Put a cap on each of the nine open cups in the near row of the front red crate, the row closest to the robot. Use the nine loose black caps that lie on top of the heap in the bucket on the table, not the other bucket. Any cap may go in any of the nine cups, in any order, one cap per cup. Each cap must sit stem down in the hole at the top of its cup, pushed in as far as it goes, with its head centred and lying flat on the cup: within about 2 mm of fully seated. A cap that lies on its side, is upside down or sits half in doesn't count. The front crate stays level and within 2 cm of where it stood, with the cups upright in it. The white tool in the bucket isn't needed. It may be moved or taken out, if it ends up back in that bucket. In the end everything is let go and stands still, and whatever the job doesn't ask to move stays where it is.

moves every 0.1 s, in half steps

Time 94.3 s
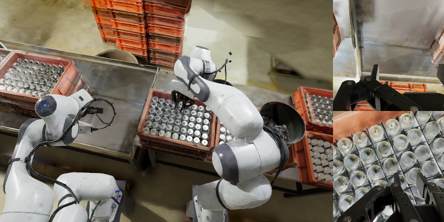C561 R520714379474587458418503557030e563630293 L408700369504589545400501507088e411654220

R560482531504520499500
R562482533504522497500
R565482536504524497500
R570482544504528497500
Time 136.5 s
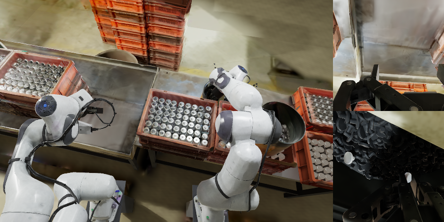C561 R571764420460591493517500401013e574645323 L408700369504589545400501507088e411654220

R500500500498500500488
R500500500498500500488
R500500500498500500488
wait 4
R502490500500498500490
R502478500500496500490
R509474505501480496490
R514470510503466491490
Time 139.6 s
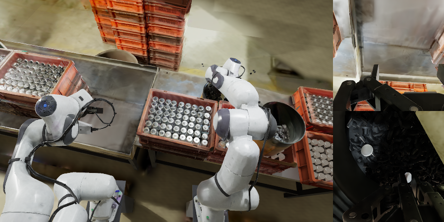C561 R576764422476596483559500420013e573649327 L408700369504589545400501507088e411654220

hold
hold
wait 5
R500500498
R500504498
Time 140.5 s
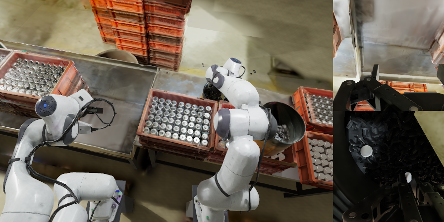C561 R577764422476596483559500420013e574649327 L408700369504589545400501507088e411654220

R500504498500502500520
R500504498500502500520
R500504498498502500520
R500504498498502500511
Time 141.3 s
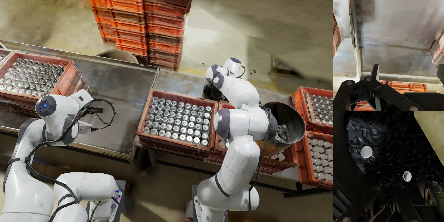C561 R577764422476596483559500419033e574649327 L408700369504589545400501507088e411654220

hold
hold
hold
R498486500
R498476500
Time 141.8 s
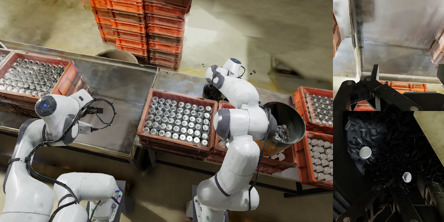C561 R577765422476596482559500419033e574649327 L408700369504589545400501507088e411654220

R500472502502514498500
R503468504503528495500
R505470505505538493500
R505472503507544493500
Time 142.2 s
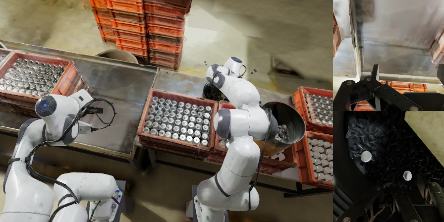C561 R578762424477596485547498412033e574648326 L408700369504589545400501507088e411654220

R502478500507548493500
R499480496507550493500
R497482494507550493500
R495482495507550493500
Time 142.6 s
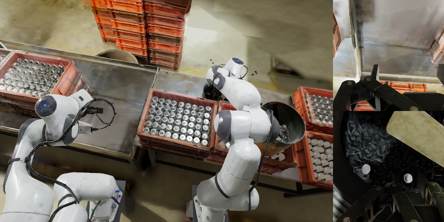C561 R580761425480598492524497403033e573646324 L408700369504589545400501507088e411654220

R495486495507550493500
R495488495507550495500
R497494492505548495500
R496498488505546495500
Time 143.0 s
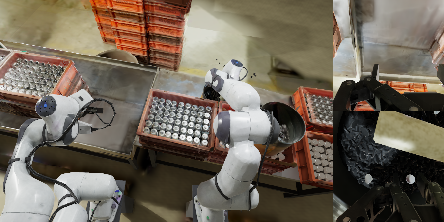C561 R580761425484599498499498400033e571644321 L408700369504589545400501507088e411654220

R496502486504532497500
R494504487504518499500
R494506487504508501500
R494502489504506501500
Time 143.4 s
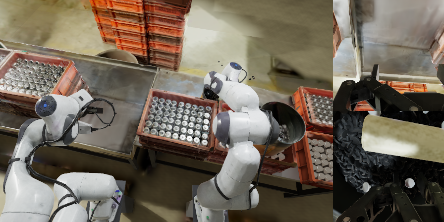C561 R580764424485599499489498401033e571643321 L408700369504589545400501507088e411654220

R493502491504504501500
R493500493504504501500
R491498495504502501500
R491494497504502501500
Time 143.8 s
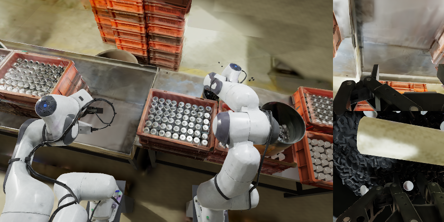C561 R581765423485599499489498401033e571643321 L408700369504589545400501507088e411654220

R491494497
R491494497
R491494497
R491494495
R493494495
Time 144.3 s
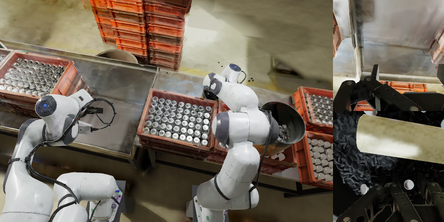C561 R580765423485599501488499401033e570643320 L408700369504589545400501507088e411654220

R495494495
R500494498
R502496500
hold
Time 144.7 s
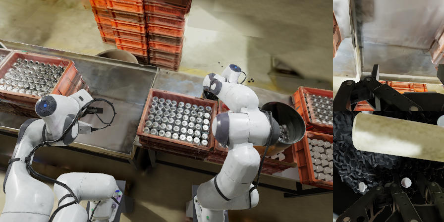C561 R579764423485599501487499401033e570642319 L408700369504589545400501507088e411654220

hold
hold
hold
R500502502500498502468
R500502502500498502468
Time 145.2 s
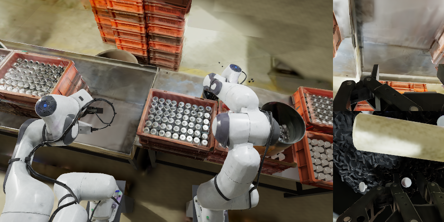C561 R579764423485599501487499401024e570642319 L408700369504589545400501507088e411654220

R500502502500498500469
R502502502500500500484
R502502502500500500487
R502502502500500500487
R502502502500500500487
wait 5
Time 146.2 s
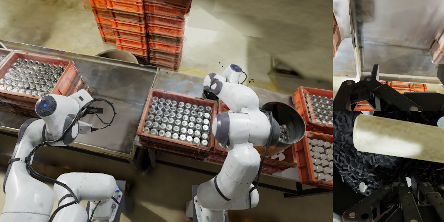C561 R580764423484599502487500401014e570642319 L408700369504589545400501507088e411654220

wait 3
R502474502
R508446501500504500490
R514398500500514500490
R521356495500526500490
R525328490498538498490
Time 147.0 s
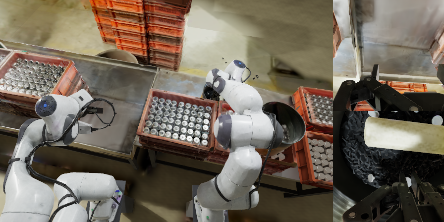C561 R581753425483598504481501402014e571640315 L408700369504589545400501507088e411654220

R530316483497544496490
R522320472495548497490
R512328464495552495490
R484356440493554493490
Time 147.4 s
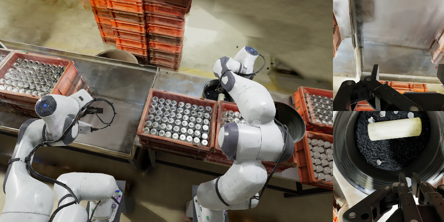C561 R583727423483598508458500409014e571634303 L408700369504589545400501507088e411654220

R457380422492556489490
R438424413490552487490
R429458408490546485490
R433484409488540486490
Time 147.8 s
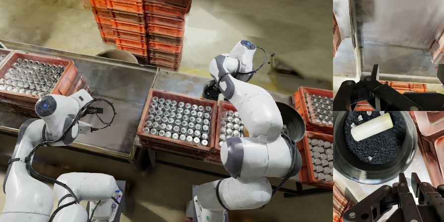C561 R573714414488599508438499422014e570630291 L408700369504589545400501507088e411654220

R439498412487540484490
R442500414485540482490
R449498421487538484490
R447496421487538484490
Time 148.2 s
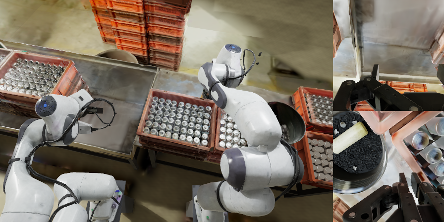C561 R562715404494600502424497435014e568628284 L408700369504589545400501507088e411654220

R447496421487540482490
R454496426487536482490
R452496427485536482490
R450496427485538482490
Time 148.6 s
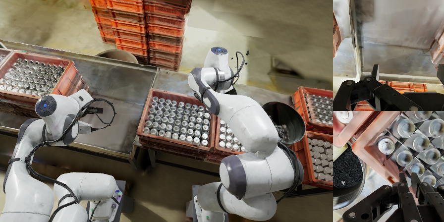C561 R551716394498600495414496449014e567628281 L408700369504589545400501507088e411654220

R457496434485536484490
R455496432485536484490
R453498431485538484490
R455496434485536484490
